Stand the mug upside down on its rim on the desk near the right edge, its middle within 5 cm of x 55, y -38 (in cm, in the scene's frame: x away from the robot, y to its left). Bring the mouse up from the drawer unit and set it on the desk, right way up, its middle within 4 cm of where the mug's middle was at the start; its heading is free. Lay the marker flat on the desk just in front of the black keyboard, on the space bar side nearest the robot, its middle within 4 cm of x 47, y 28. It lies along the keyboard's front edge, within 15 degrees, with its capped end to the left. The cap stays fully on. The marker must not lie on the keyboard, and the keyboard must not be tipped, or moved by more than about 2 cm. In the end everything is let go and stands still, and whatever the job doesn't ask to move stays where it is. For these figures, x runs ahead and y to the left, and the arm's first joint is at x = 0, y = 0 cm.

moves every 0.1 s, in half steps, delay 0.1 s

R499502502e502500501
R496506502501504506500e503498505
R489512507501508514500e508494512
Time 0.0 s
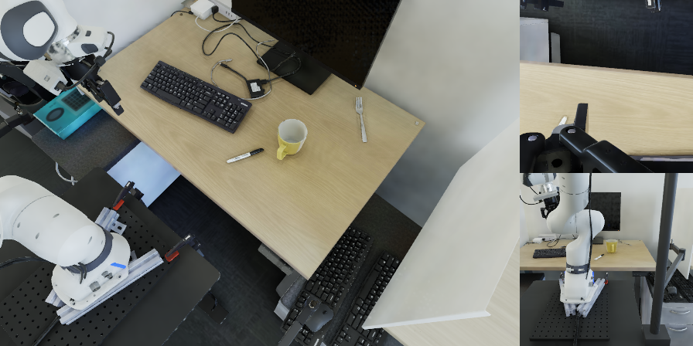C563 R403679386517597485425522562088e364588282

R483520512504516524500e513490519
R478526518506522534500e520486527
R476528527508528543500e526484534
R474530535511534550500e533482542
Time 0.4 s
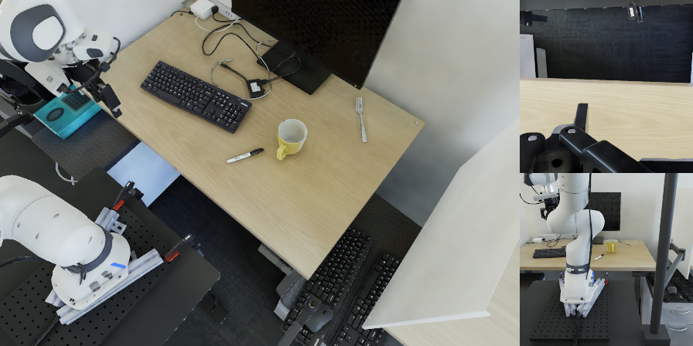C563 R398682388499599487430509571088e367587285

R475528546512540554500e537480549
R478526555514546558500e544478554
R485520565516552562500e550480559
R497516576516558565500e554480563
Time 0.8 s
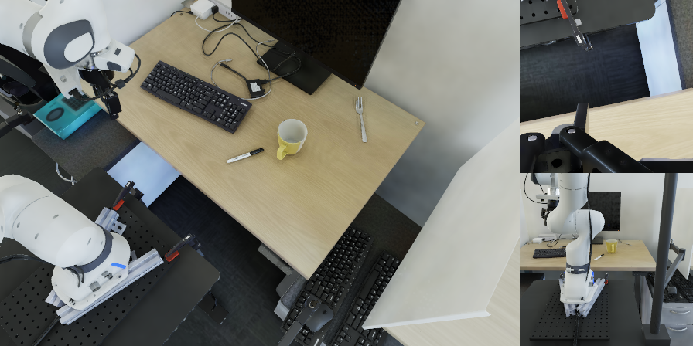C563 R394685393472596495446488583088e371585290

R514510584518564566500e559482567
R533506592519570568500e563484568
R558502597521576566500e568488569
R582502599520580563500e572492570
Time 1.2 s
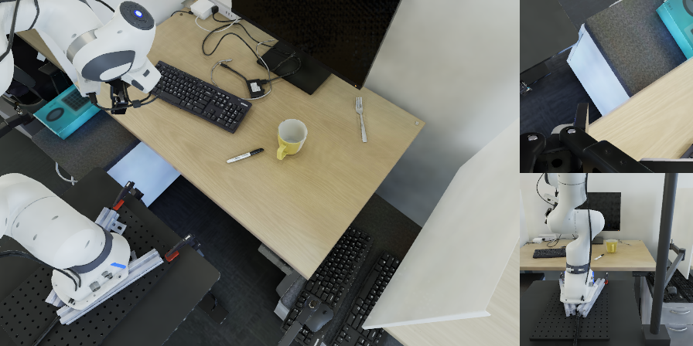C563 R398686407441577523492466594088e381582299

R611504594520586561500e573496568
R638510588517590558500e576500568
R665518576517594555500e579504565
R688528559515596551500e580508563
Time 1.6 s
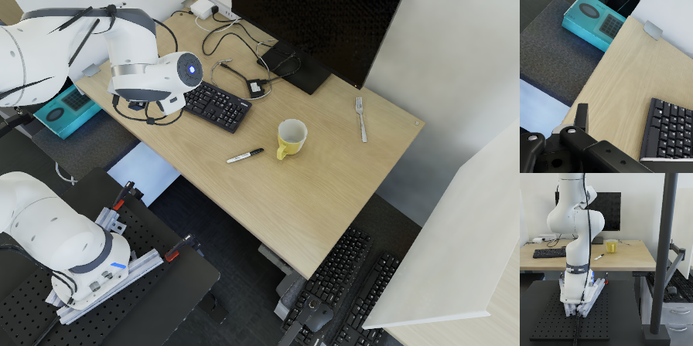C563 R417687418440555558546464581088e391582307

R708538539513598547500e581512562
R723550515510598542500e579516558
R731560490507598539500e579518555
R733568466505596535500e577522551
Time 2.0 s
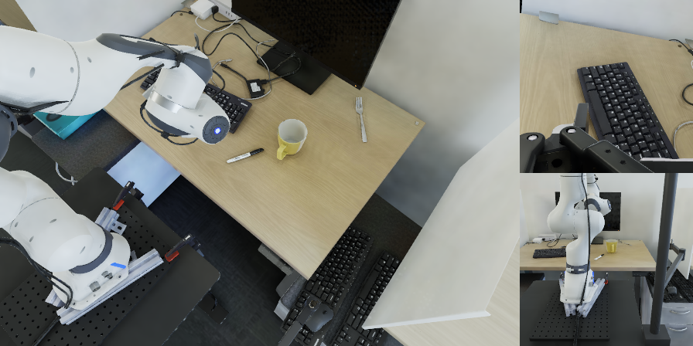C563 R449694419467540586587476544088e401584314

R727576441503594531500e576524547
R718582421501592527500e571526543
R705584402501588524500e568526538
R687584390499582520500e563526534
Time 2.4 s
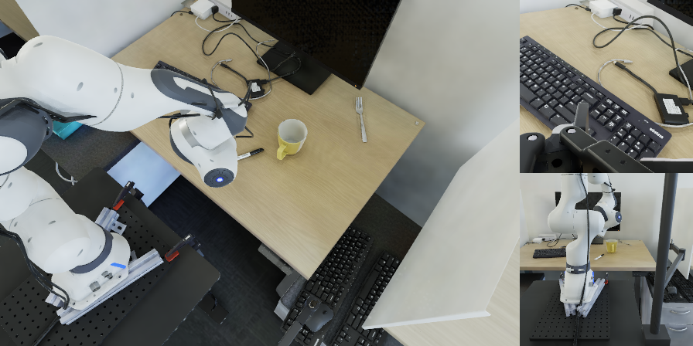C563 R480706406505537593600491498088e410587319

R668580381497576516500e558526530
R649574379496568515500e551526526
R627566384495560512500e545524524
R606556393495552509500e539522519
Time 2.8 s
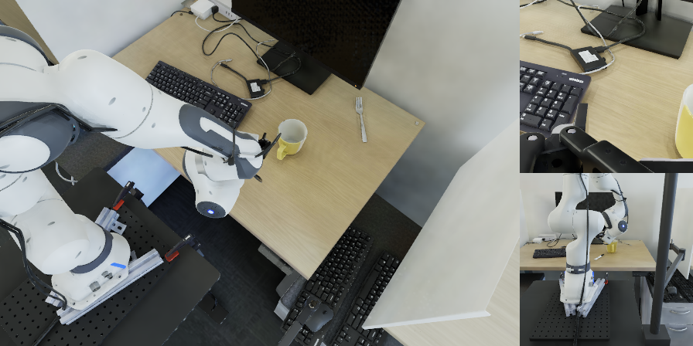C563 R500717388534539586593499464088e417590322

R586546408495544506500e531518515
R567536428495534503500e524514512
R548524451496524502500e516510508
R533512473497514500500e511506506
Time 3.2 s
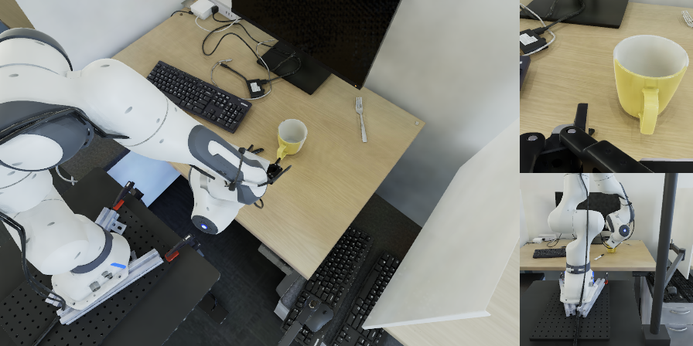C563 R508722378545542579587501450088e421592324

R523504488497508500500
R519500492498506499500
R517500496
R515500494
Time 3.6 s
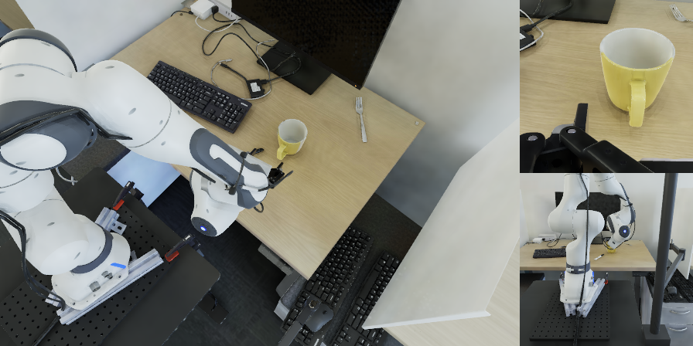C563 R509723376547542578586501448088e422592324

R514500496
R514500496
R514500496
R514500496
R517520504501504496465
R518540512505504494465
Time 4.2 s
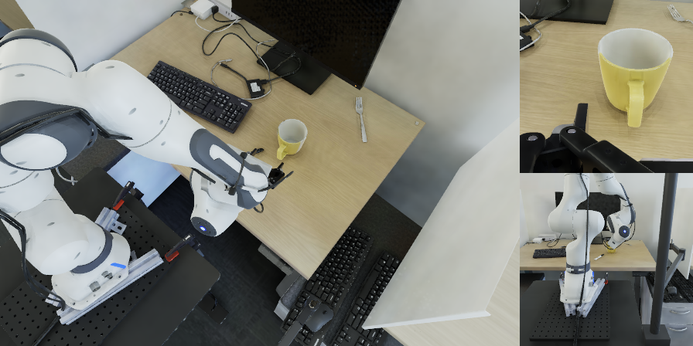C563 R510723376548541577585500447080e423594326

R518566528509502492467
R517584540515500491478
R517586540515500491488
R524580540513500490500
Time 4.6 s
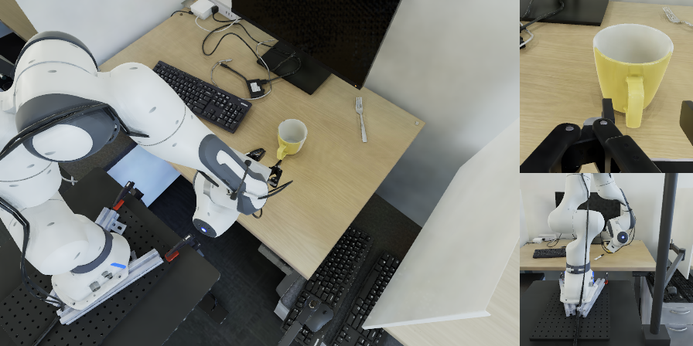C563 R511731380551536578584500446052e429599331

R527566540512500492500
R528548539512500492500
R528536536511500493500
R522524526508500494500
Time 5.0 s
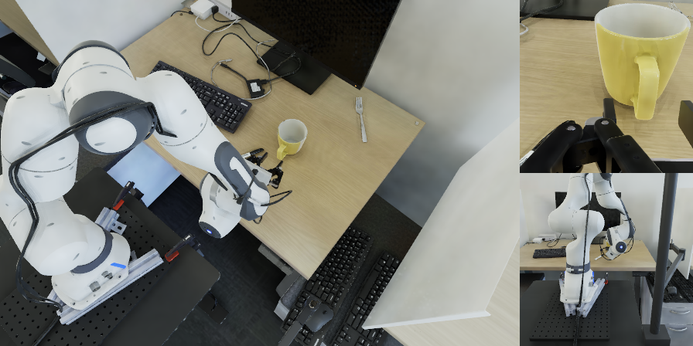C563 R514741385552531580584500446052e437608338

R519514524507500495500
R516508521507500495500
R516504521507500495500
R515502520507500495500
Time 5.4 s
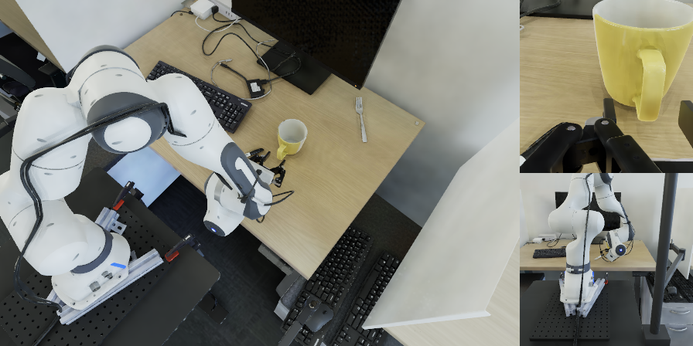C563 R516744388552530580584500446052e439613341

R515504520507500495500
R513504519507500495500
R511502515505500497500
R508500509505500497500
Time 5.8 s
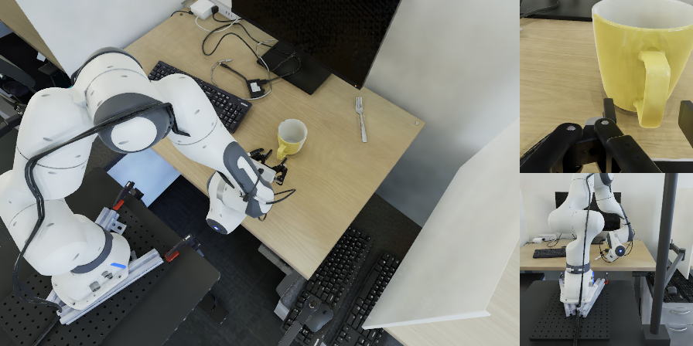C563 R517745390552529580584500446052e440614342

R505496507505500497500
R505494504505500497500
R503494505505500497500
R503492505
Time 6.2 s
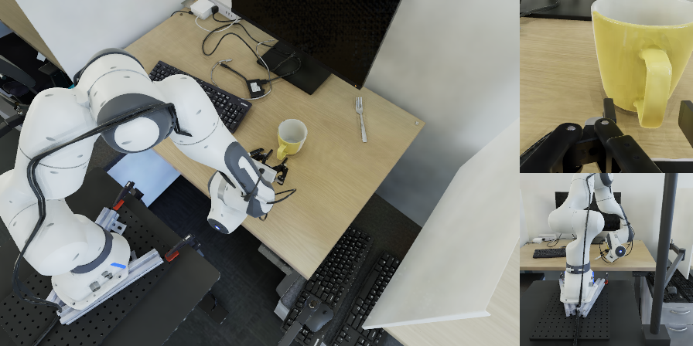C563 R518745390552528581584499446052e441615343

R503492505
R502492504
R502494504
R502494504
R502494504
R502492504
R502492504
R503494503
R502496504
R502496504
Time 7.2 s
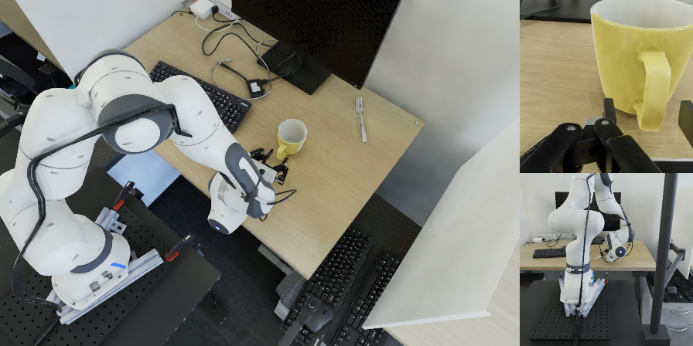C563 R518745390552527581584499446052e441615342

R500496503
R500496503
R500496503
R500496503503500500460
R500496503503500500460
R502496501503500500460
R502496501503500500460
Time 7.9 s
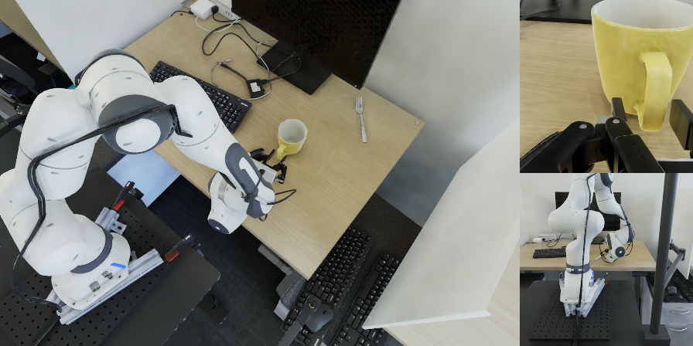C563 R518745391552527581584500446024e441615342

R502496501503500500471
R500496503503500500481
R500496503503500500483
R500496503503500500483
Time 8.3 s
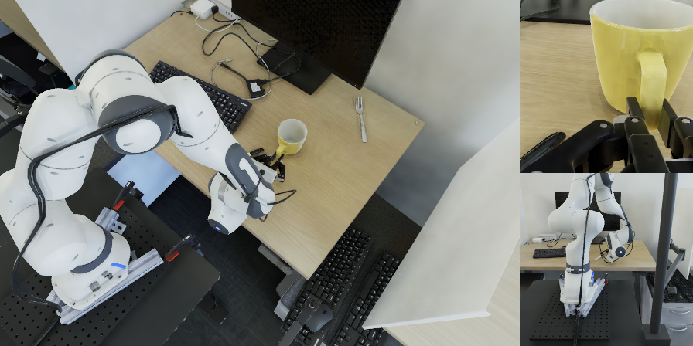C563 R518745391553526581584500446017e441615342

R500496503501500498483
R500496503
R500496503
R500496503
R500496503
R500496503
R500496503
R502496501
hold
R502496501
R501496498
R501496498
R501496498
R503472497
R502448494
R508412481497502497490
R515378466494502495490
R527368436485500487490
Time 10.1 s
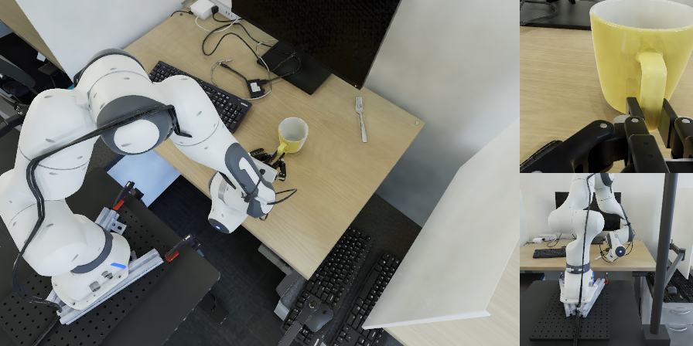C563 R520740390554526580583498445017e439612340

R533368413477496481490
R533396403472494477490
R530424403472494477490
R523450418474494478490
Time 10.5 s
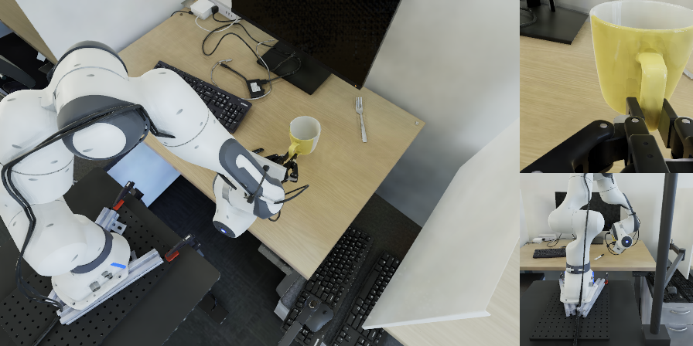C563 R529725376557528577582480447017e435603333

R524464421474492478490
R528468422472492480490
R530468426474492481490
R537462427475492480490
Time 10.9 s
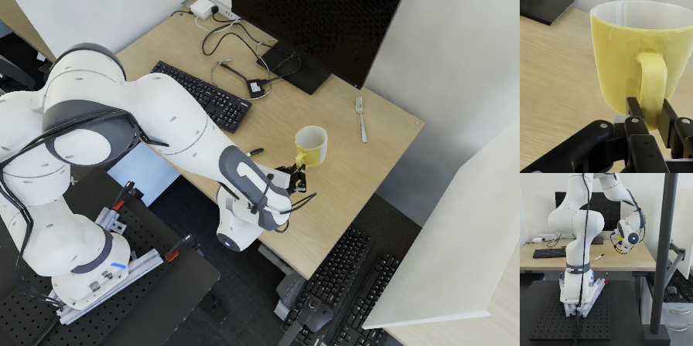C563 R533724366558531575581467451017e434602330

R538462432477494481490
R534464440478494482490
R529468449481494485490
R518472466486494491490
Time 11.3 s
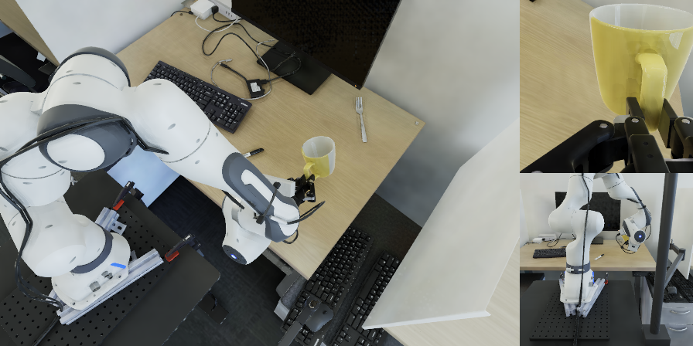C563 R539721356560532573578454456017e435602328

R516476471488496493490
R513478475489496494490
R513478475489496494490
R513480475491496495490
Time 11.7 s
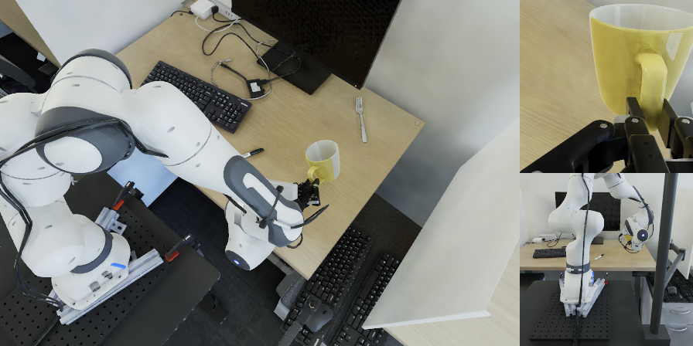C563 R541719353561532573576449459017e435601326

R513480475491496495490
R512482476491496495490
R512482476491496495490
R511484480491496498490
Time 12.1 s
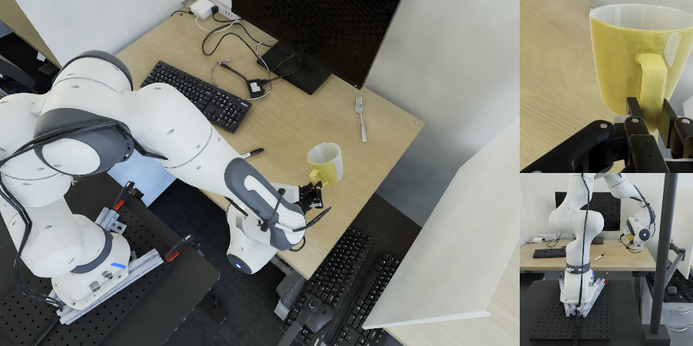C563 R543719350561532572574446461017e436601326

R507486485473486476490
R505488491456476453490
R504488493433464427490
R501490496417454409490
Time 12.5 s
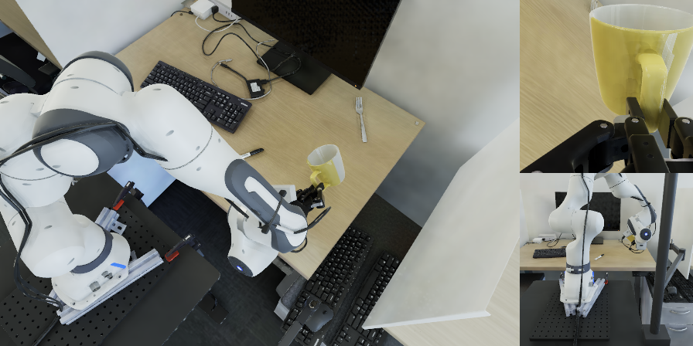C563 R543718348562533572561422484017e435601326

R500490500408448398490
R500490503404446390490
R499488504403444389490
R500488503402444386490
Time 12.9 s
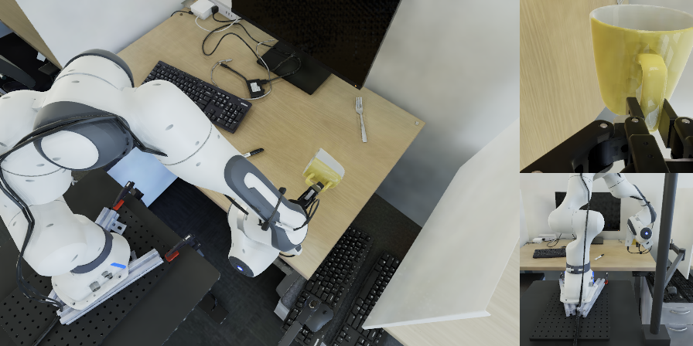C563 R543719349561534572517406530017e435602329

R503486500402444383490
R503486500403444381490
R504486498405446383490
R503486497405446386490
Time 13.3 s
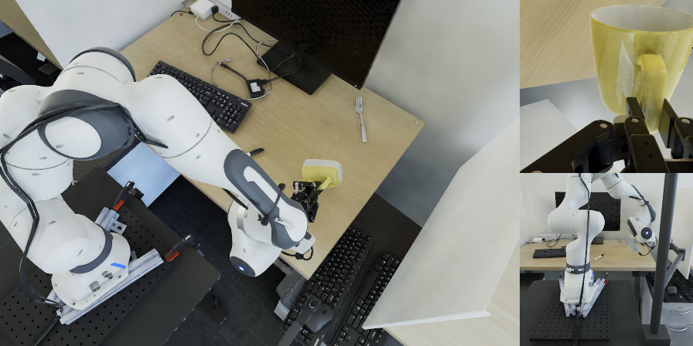C563 R543719349560535572449447568017e434604334

R501486498418454401490
R501484498432462416490
R500484500458476444490
R501484498477488468490
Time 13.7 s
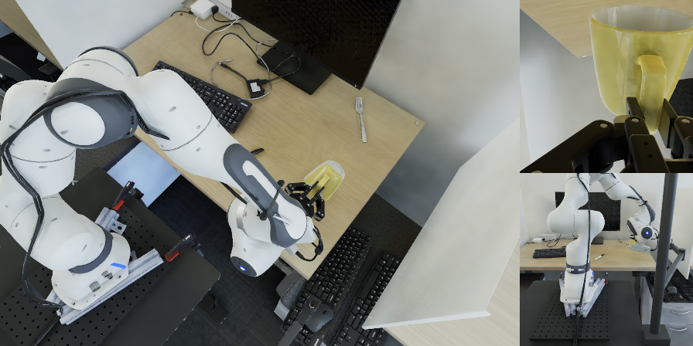C563 R543719349559535573424494565017e434606338

R501482496490496484490
R501480496495498491490
R503478497498500493490
R501478498499500494490
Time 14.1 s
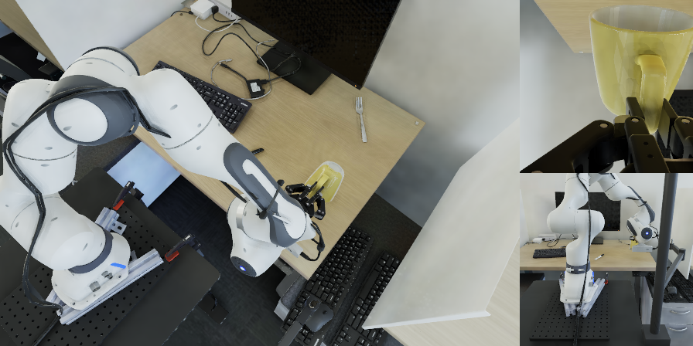C563 R543720349559535572423498564017e434607339

R501478498
R501478498
R501478498
R501478498
R501482498
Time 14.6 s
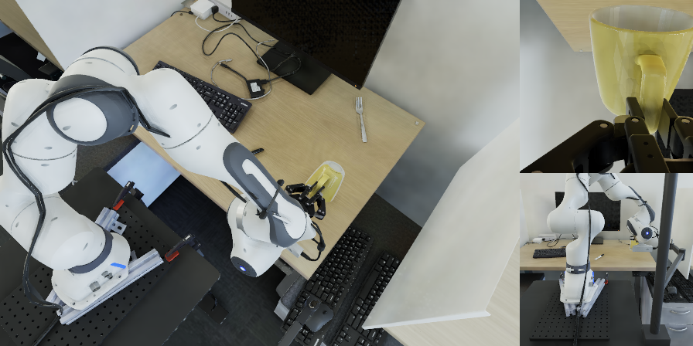C563 R544719349559535572423499564017e434606339

R498488499
R497492500
R496494499
R498494499
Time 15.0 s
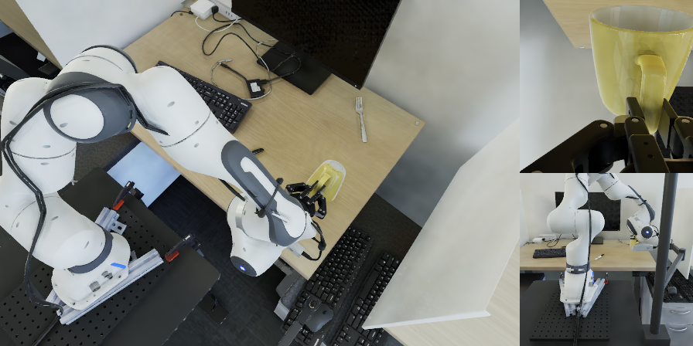C563 R544718349560535572423500564017e434607340

R498494499
R498516499
R498538499
R497558497
R497574495
R491570485
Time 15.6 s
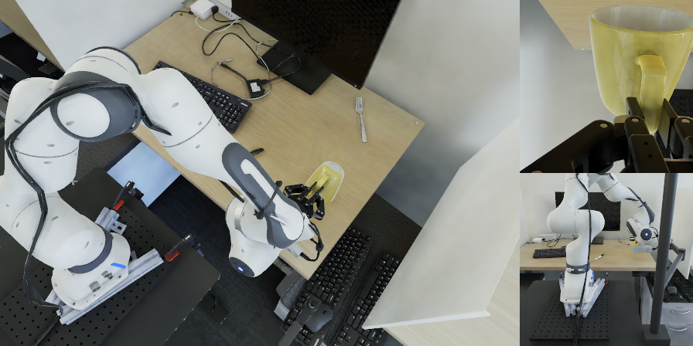C563 R542723349560534572423500564017e435609342

R491560477
R489548470e529536509
R487538469e525532508
R483546468
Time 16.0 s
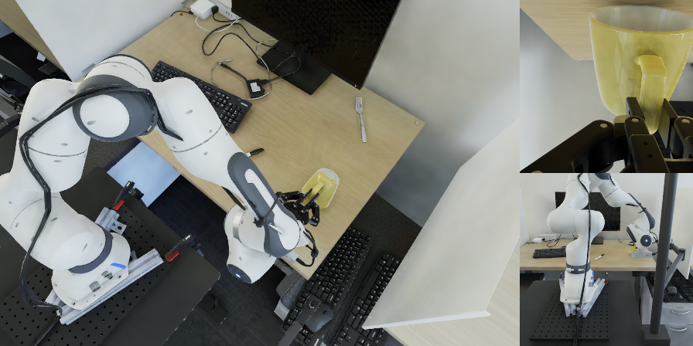C563 R541729347560533573423500564017e439614344

R478554464
R475564461495502503490
R473574460493502505490
R477568465495502506490e524546518
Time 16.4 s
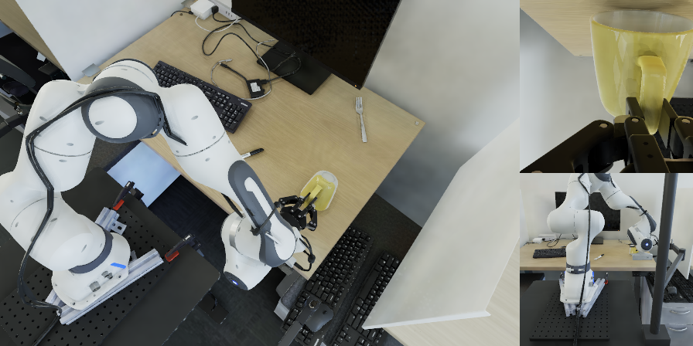C563 R539731344561530573423501564017e441617345

R477572471494502508490e523550522
R479572475494500508490
R479574478492500509490
R482566480492500509490
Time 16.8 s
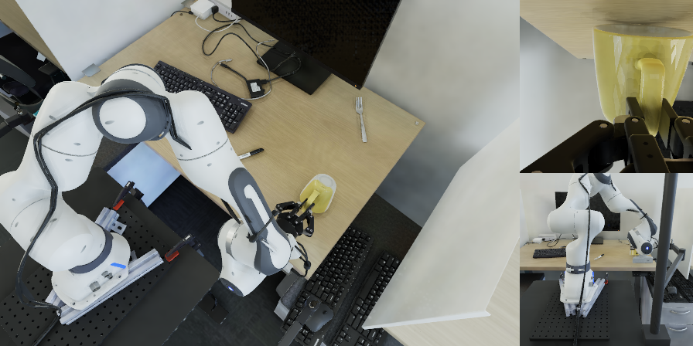C563 R537735341561530573423501564017e443621346

R483564483492500509490e515546523
R484562484494500508490e514548524
R484562484494500508490
R483564486492500509490
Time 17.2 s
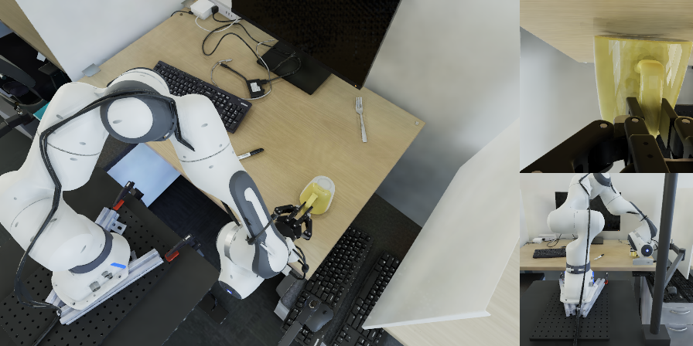C563 R537737340562529573424501565017e444624348

R483564486492498509490
R485558490492498509490
R488552493492498509490e506538521
R489546494494498508490e506532518
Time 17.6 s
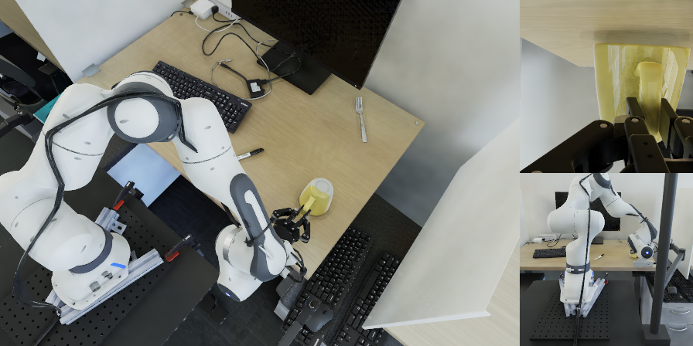C563 R536740339562530573424501564017e445627349

R491542495494500508490
R493540496495500509490
R491538498495500509490
R491536498495500509490
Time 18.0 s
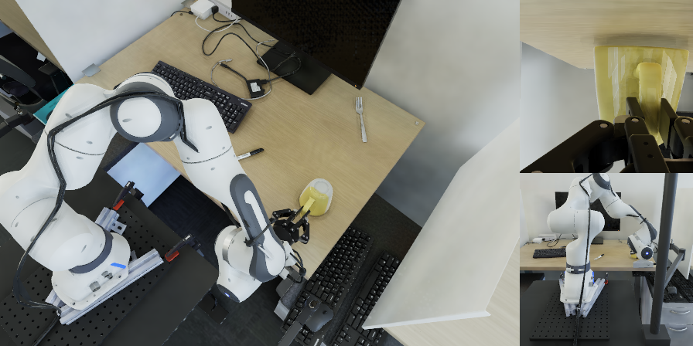C563 R535741338562530573424502564017e445628350

R493536496495500509490
R493536496495500509490
R493536496495500509490
R493536496495500509490
R493536496495500509490
R494534498495500509490
R496530499496500507490
R497522500498500506490
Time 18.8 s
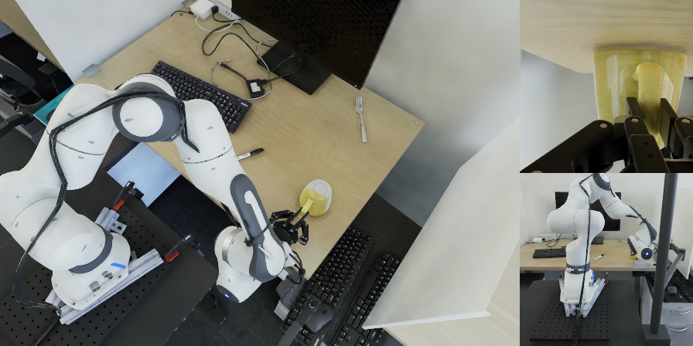C563 R534743338561533572423502564017e445629351

R500514503
R500512503
R500512503
R500512503
R500512503
R502512501501500506540
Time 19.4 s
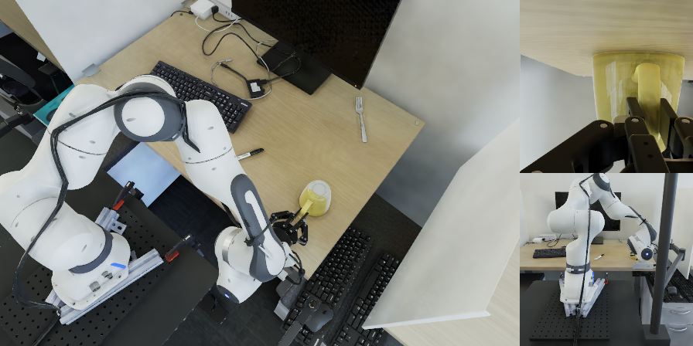C563 R535744338561533572423502564017e445630351

R500510500501500506540
R486498483499500504540
R471480466499500504540e491490505
R464462455488502511540e467466515
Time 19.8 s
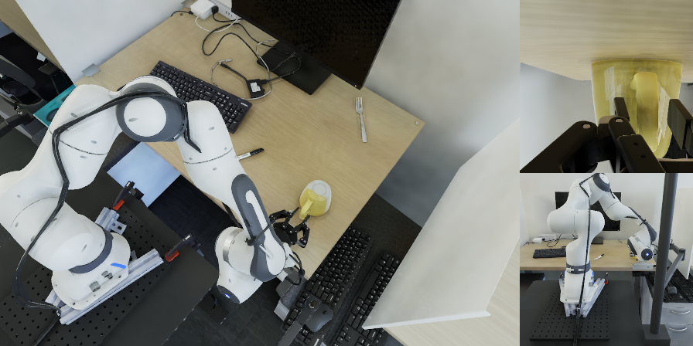C563 R534745337561535572423501564045e445631352

R460446451482500519532
R467448468471500528522
R476454482466502532512
R481458498464502535500
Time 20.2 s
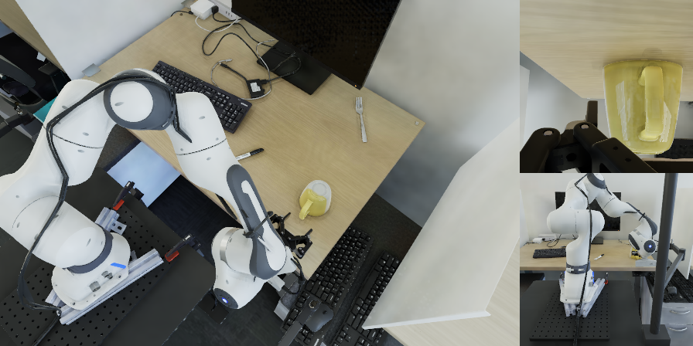C563 R532741329555554564424501565077e437628358

R482462500464502538500
R484466497464502538500
R490470490462504536500
R494472485462504536500
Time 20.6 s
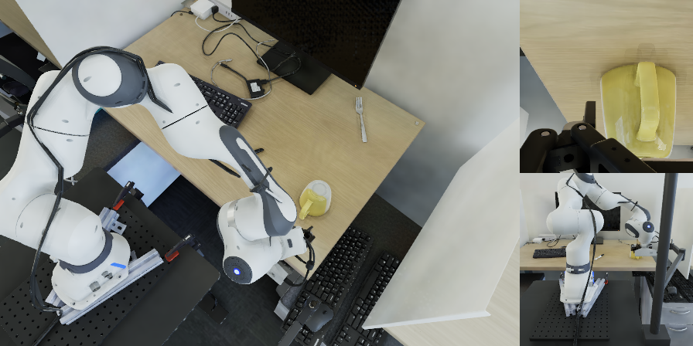C563 R531737330544575550424501565077e426624364

R495476481461504538500
R500480472458504538500
R506484461457504537500
R516490440454504537500
